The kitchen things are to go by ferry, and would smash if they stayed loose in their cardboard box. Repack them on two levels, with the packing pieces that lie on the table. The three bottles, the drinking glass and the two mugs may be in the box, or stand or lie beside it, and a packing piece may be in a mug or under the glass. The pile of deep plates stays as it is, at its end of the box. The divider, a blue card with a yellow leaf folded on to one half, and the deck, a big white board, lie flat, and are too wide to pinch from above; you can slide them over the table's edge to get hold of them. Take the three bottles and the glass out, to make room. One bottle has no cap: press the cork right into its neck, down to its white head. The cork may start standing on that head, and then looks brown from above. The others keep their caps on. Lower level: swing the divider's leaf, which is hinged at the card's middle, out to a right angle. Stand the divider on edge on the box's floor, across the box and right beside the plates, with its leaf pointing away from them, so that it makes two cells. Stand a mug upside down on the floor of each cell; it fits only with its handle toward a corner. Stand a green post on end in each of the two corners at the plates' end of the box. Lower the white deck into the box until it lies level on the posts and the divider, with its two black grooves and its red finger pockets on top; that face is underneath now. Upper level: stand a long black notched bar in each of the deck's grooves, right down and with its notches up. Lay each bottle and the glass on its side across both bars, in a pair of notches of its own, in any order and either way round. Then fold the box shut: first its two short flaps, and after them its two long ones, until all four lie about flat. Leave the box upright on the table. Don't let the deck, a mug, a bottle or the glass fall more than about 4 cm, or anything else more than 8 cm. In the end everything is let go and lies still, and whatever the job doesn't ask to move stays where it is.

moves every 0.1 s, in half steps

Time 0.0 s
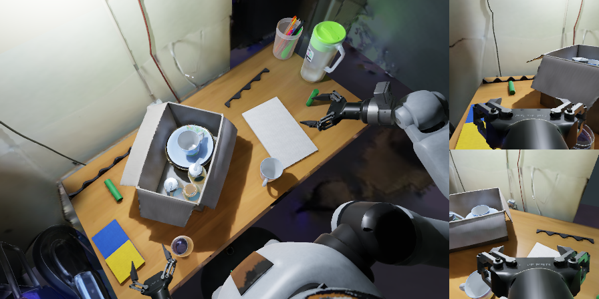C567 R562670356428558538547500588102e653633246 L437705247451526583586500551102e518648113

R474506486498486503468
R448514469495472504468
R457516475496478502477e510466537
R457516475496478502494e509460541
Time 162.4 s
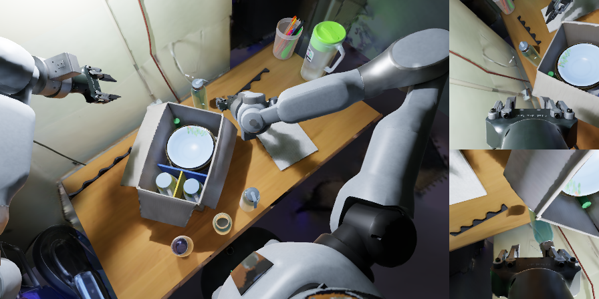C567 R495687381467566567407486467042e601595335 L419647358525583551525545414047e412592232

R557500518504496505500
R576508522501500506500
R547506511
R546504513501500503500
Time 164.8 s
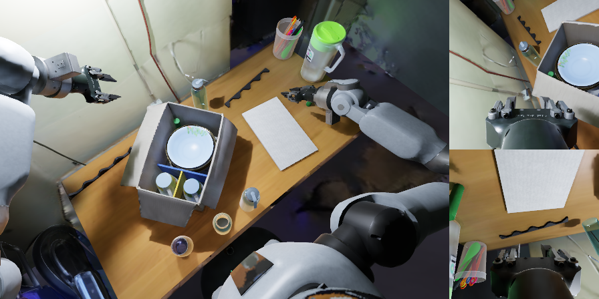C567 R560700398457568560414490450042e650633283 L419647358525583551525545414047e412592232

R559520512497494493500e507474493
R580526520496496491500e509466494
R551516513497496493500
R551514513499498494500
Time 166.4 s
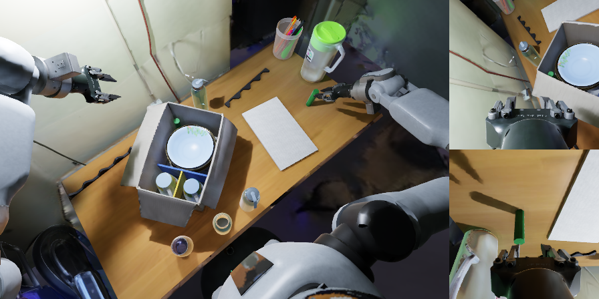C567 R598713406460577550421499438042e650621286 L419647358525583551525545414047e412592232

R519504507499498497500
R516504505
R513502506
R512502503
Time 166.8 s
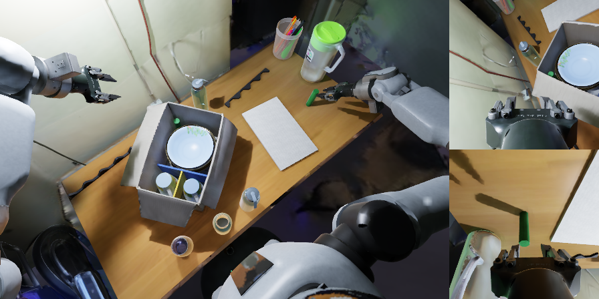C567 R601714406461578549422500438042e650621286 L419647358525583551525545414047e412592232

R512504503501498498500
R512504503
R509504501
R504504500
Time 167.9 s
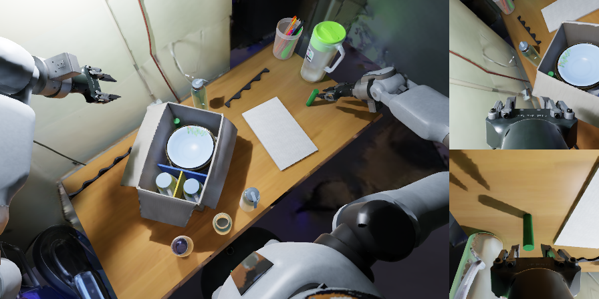C567 R602718409461578548423500437042e649620291 L419647358525583551525545414047e412592232

R491520518
R492516512
R492514512
R494510510
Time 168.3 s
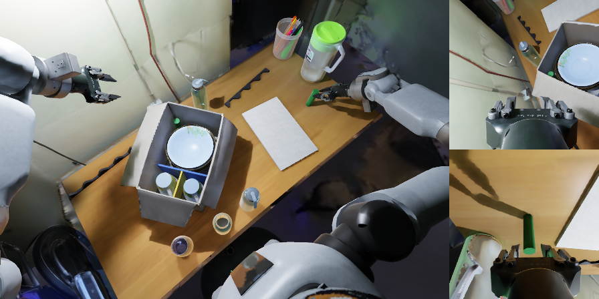C567 R600721411461579548423500437042e647620295 L419647358525583551525545414047e412592232

R495508508
R496506510
R495506508
R495504508
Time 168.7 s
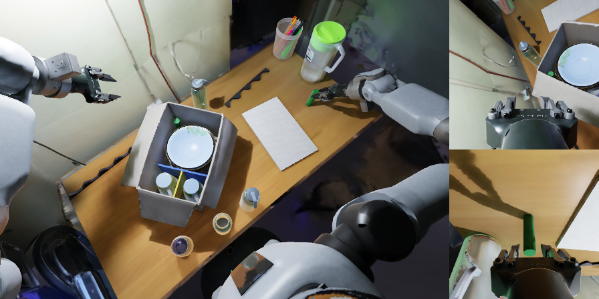C567 R599723412461579548423500437042e645619297 L419647358525583551525545414047e412592232

R496504507
R498502506
hold
hold
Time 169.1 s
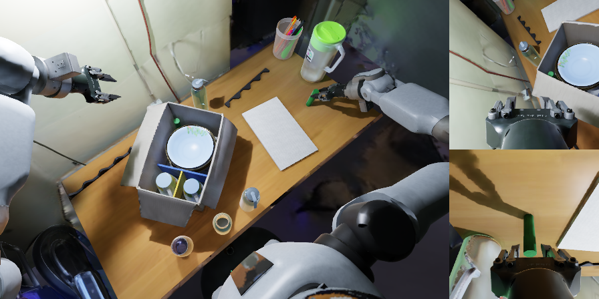C567 R599724413461579548423500437042e645619298 L419647358525583551525545414047e412592232

hold
hold
R499498502500500500460
R499498502500500500460
R499498502500500500471
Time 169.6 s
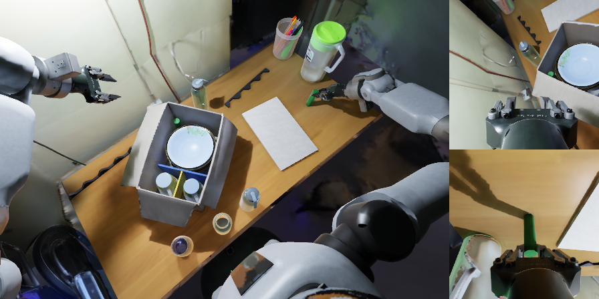C567 R599724413461579548423500437025e645619298 L419647358525583551525545414047e412592232

R500498500500500500477
R500498500500500500477
R500498500500500500477
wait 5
R497470498 L524492496505506503500
R495442497501500503490 L546486494511510509500
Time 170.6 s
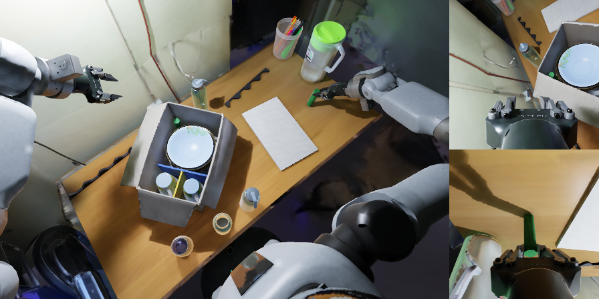C567 R599722412462579547423501437025e646620297 L420647358525582552524546415047e412592231

R489422502501500506490 L562482492511514512500
R493452500 L546490491506510509500
R472462492498500515490 L545490493508510510500
R456462476489500524490 L549486494513512513500
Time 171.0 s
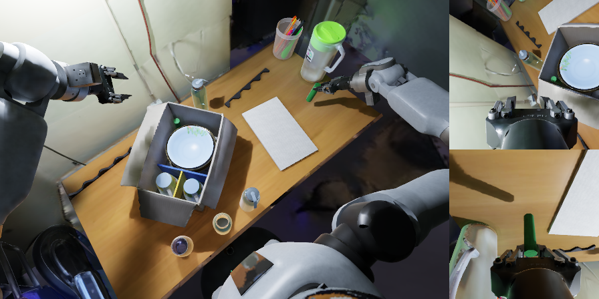C567 R594710410455577545423492437025e648621292 L430643358522579557513556418047e410589225

R461462482492500521490 L555488492511512512500
R458462485493500522490 L550490492511512512500
R451460476490500527490 L545490493514512516500
R462468481493500522490 L538492493511508512500
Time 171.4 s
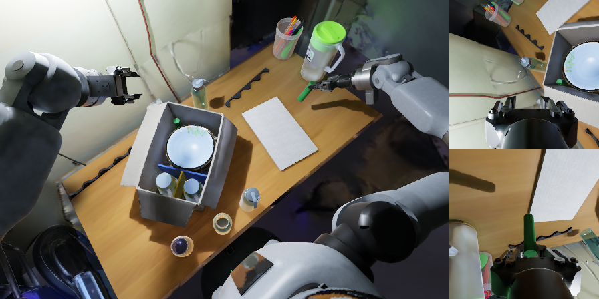C567 R585702406442571541426475438025e649622290 L439641357519576563501564423047e408587221

R461468482492500523490 L535496494512510515500e491506485
R451462476488500530490e501490498 L528496497516510520500e490508482
R468476484493500519490e499488502 L530498498512508510500
R471480482491500518490 L527502496511508512500
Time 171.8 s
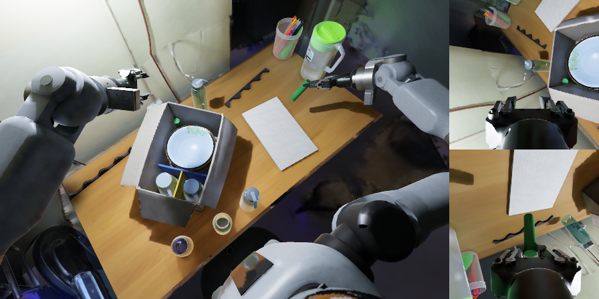C567 R577694402430562536432458440025e649621289 L444640357515571569489571430047e407588219

R452466474487500527490 L519498500517508518500
R467478481493498519490 L519502496511506512500
R467478481492498521490 L522502495512506510500
R455466478488500530490 L520496499521508516500
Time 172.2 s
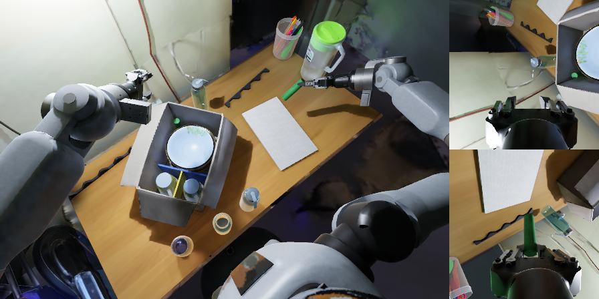C567 R568687398420550532441442443025e649621289 L447639358511563577478577440047e406588216

R471480486493500519490 L520504494512506510500
R470480483491500518490 L523506493512506510500
R456464476486500529490 L524498499522508514500
R469478482493500519490e500490504 L523506493512506508500
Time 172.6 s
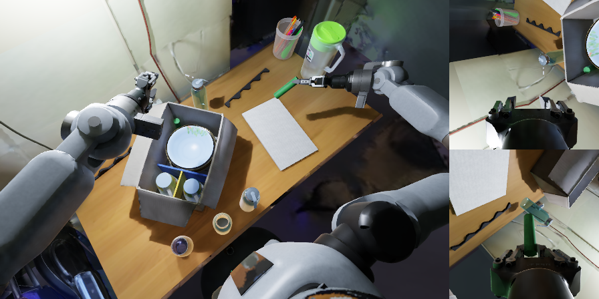C567 R560681394412538529452429448025e649622289 L451638357509554584469581451047e404589213

R471482482493500519490e498488506 L524508492512506508500
R457470475486498529490 L525496497523508512500e488528490
R446468470484498532490 L535504489526510512500e486536489
R445468472486500534490 L540504490525508509500
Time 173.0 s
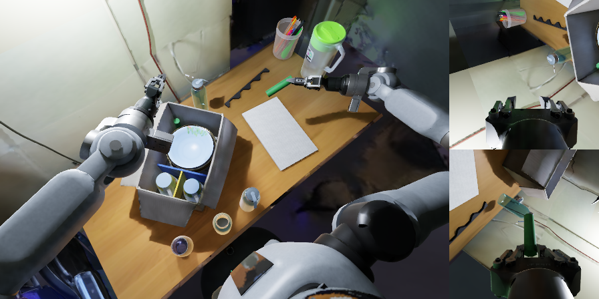C567 R552673390406520527469416455025e649620290 L456637357510540591460586467047e402594212

R445464472487498535490 L539500491527508510500
R446464470486498534490 L537504490527510510500
R446464470486498534490 L535504489525510509500
R444464469486498534490 L536502492525510509500
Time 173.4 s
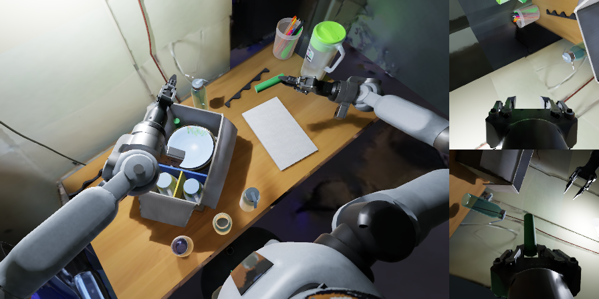C567 R541664385403498526493407464025e647621293 L463635356514520597452587489047e401599212

R464482479491498518490 L523504493514506504500e494534501
R464480479491498518490 L526504493511506505500e493536503
R455464478489500529490 L537488495521512508500
R462480478493498519490 L528496494514508504500
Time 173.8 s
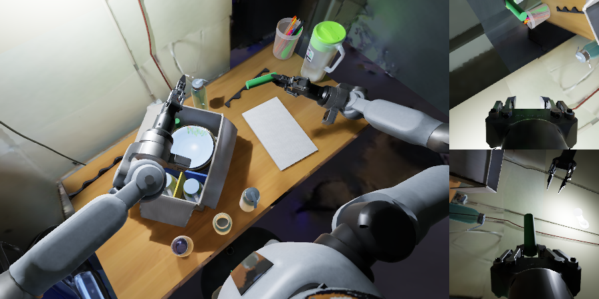C567 R533657381405483526509405470025e646620296 L469634356519509598447585502047e400605212

R462482478491498518490 L532498494508510505500
R456466479487500527490 L554486494512520510500
R460478477492498521490 L541494495507516507500e499524502
R460478477493498519490 L530494498497514505500e497514498
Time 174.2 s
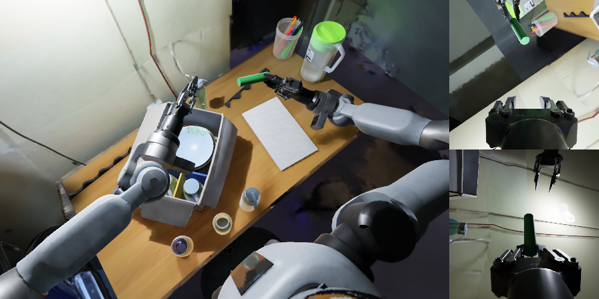C567 R526651377409470527524406476025e643619301 L478633354530506595443581513047e400607213

R454468475488500526490 L540486497491518506500
R458476473490496520490 L530478498495514504500
R460480474490496520490 L526482500491512504500
R461474480490500522490 L529488499485514505500
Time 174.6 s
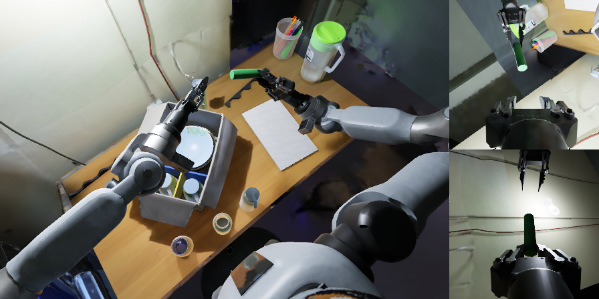C567 R519643374415456530541410482025e639618308 L485631353540514590443581513047e401604213

R452478472490496520490 L526476500490512505500
R473492483494498510490 L509488501494506501500
R478498486496498507490 L509492501494506501500
R480492490495500508490 L512494500493506503500
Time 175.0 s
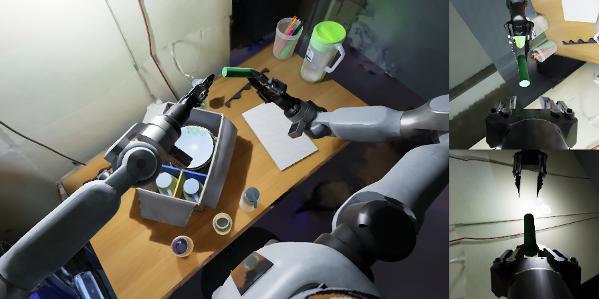C567 R513639371420449531549414486025e634617314 L489629353546520587442580512047e402600214

R476492485495500508490 L511488502496506502500
R481494488496500507490 L509492501494504501500
R483498489497498505490 L506494502494504501500
R488498492497500505490 L507492500
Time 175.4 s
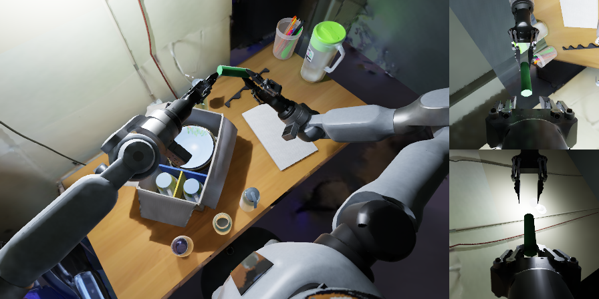C567 R510637369423445532554417488025e631617318 L491628353549524584441580511047e403598215

R490500494495500504490 L502496501
R490500494 L506496499497502501500
R492498495498500503490 L507496500
R490498496 L504492500499502502500
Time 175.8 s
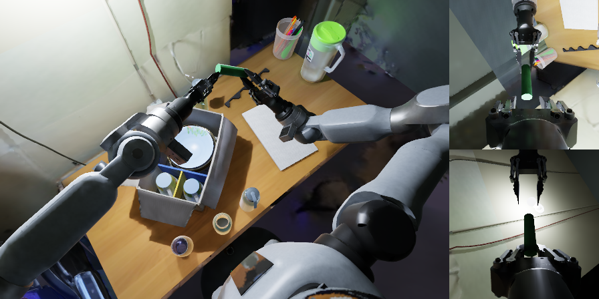C567 R508636368424444533556418490025e629617320 L492627353550525583441580511047e403597216

R490500494499498502490 L503498499
R495502497 L499496502
R498504499
R500506500
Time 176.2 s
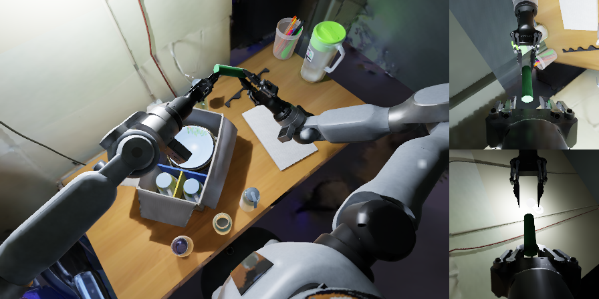C567 R508635368425443533557419490025e628617320 L492627353550525583441580511047e403597216

R500504500
R499504502
R499504502
R500504500
R498504499
R497506501 L510504514
R499506502 L517508525
R500504500 L516510527
R500504500 L508508524
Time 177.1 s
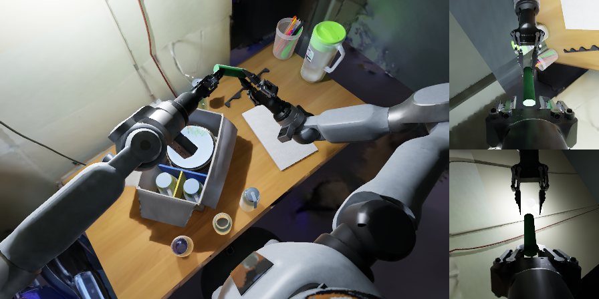C567 R508635368425443533557419490025e628617321 L496628357550526583441580511047e405597221

R500504500 L507506519
R500504500 L506506516
R500504500 L506506513
R500504500 L506506513501500498500
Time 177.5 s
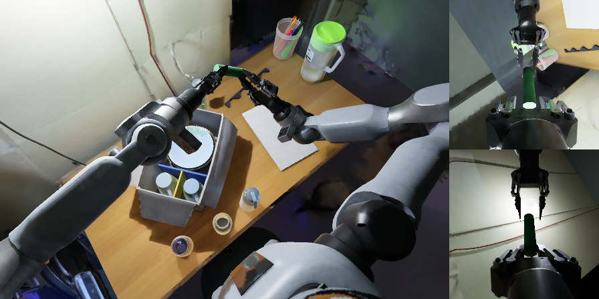C567 R508635368425443533557419490025e628617321 L497629360550526583441580511047e406597224

L506504513e503516514
L504504512
L503502507
hold
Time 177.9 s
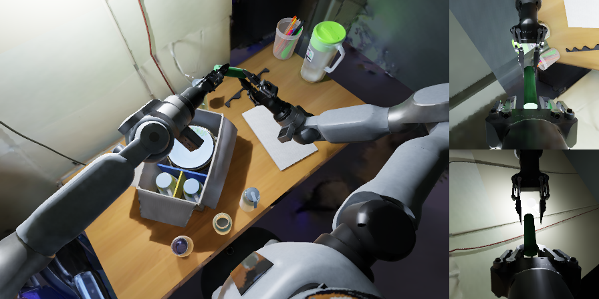C567 R508636368425443533557419490025e628617321 L498629362550525583442580511047e407599226

hold
hold
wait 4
L499500502500500500460
L499500502500500500460
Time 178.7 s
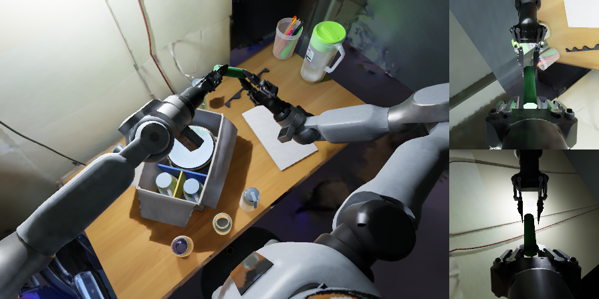C567 R508636368425443533557418490025e628617321 L498630362550525583442580511036e407599226

L500500500500500500465
L504498498500502500476
L504498498500502500476
L503498499500502500476
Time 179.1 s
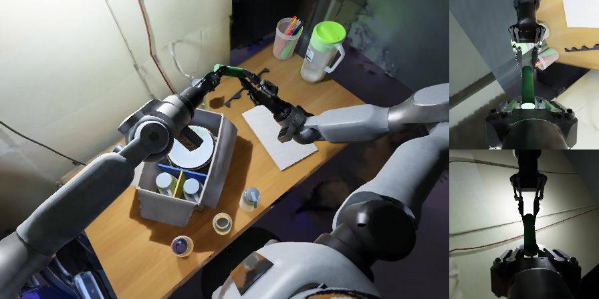C567 R508635368425443533557419490025e628617321 L498630362550525583441580511025e407599226

hold
L504498498
L504498498
L504498498
L504498498
L504498498
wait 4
R500500500500500500540
R500500500500500500540
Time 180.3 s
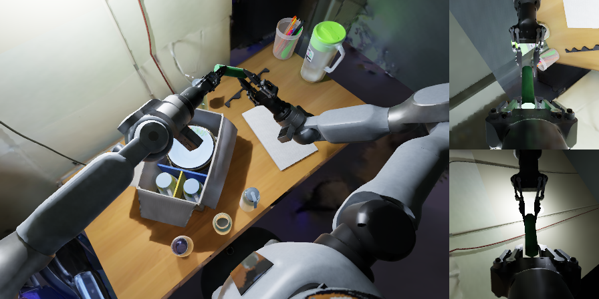C567 R508636368425443533557418491040e628617321 L498630362551525582441580511025e407599226

R500500500500500500540
R500498500499500502540 L496502502
R500498500499500502529 L496502502
R500496500502500501517 L497502501
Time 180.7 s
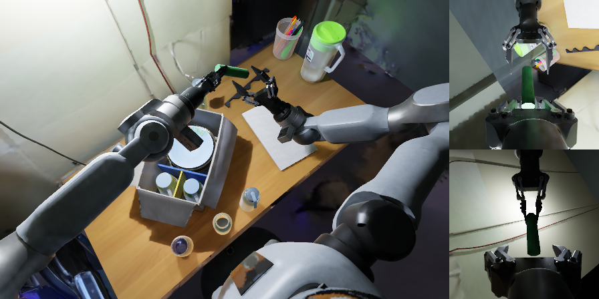C567 R508636368425444534557418491089e628617321 L498630362551525582442580512025e407599226

R500496500502500501506
L496502502
L496502502
L496502502
L496502502
L496502502
hold
R521518490501500498500
R543536480502500494500
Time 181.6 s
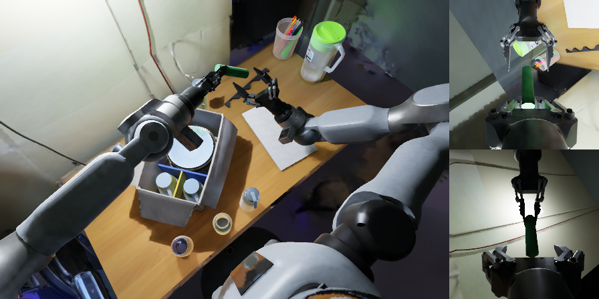C567 R510638366424443532557418490092e629617320 L498630362551525582442580512025e407599226

R557552482498500492500
R539532491
R517522499500500488500 L489528495497506505490
R510520499504498479500 L475556491494514513490
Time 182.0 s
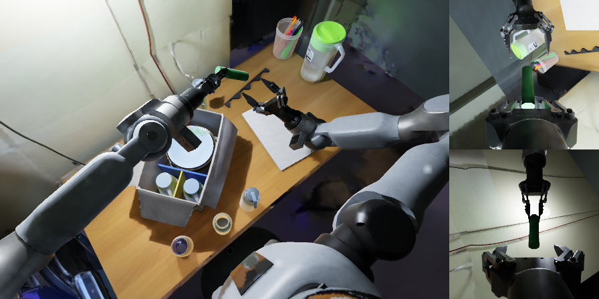C567 R516646363419451531549413490092e634618314 L498633361553528580439578513025e407599226

R516516505505498477500 L462570492493516515490
R511506505503498488500 L472544499496510510490
R510506504505500484500 L476544497497512512490
R506520502506496475500 L475556491495518518490
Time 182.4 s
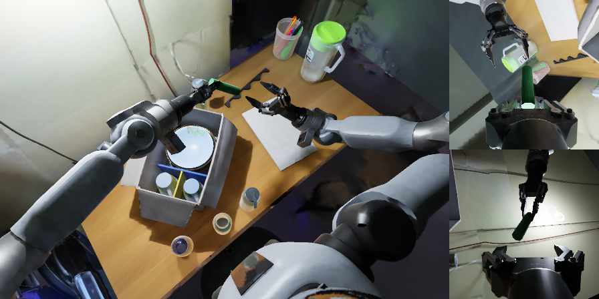C567 R517650363411463528535407489092e641619304 L492645359558536573433572518025e406600225

R515512507506498480500 L468556494495514516490e499516502
R512520510507498474500e528514449 L474546495499518521490e500512507
R513532513507496467500 L478548493500522526490
R517536525508496465500 L478542498501522529490
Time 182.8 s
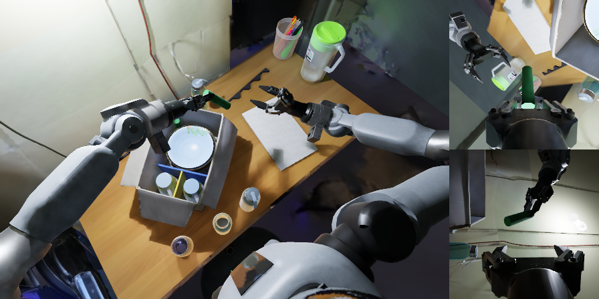C567 R519658365404483523514402486092e647620295 L487656358561548563425560528025e407601227

R515540529511496464500 L481536497502522530490
R514546533511496464500 L484528499504522531490
R513552535508496465500 L488524497504522531490
R511556538507496464500 L490518496504520531490
